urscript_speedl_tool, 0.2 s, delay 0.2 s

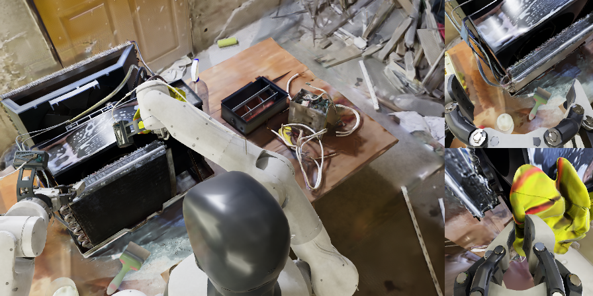R -190 963 745, -14 89 43, -28 -45 84, 9. L -410 900 520, -2 57 82, 100 1 2, 126. Camera 1341, 0 82 57, 100 1 0

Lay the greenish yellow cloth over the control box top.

speedl(in_tool([-0.021, 0.081, -0.143, -0.45, -0.01, -0.01]), a=5) # right
rq_move(255) # right
speedl(in_tool([0.000, 0.000, 0.000, 0.00, 0.00, 0.00]), a=5) # left
rq_move(0) # left
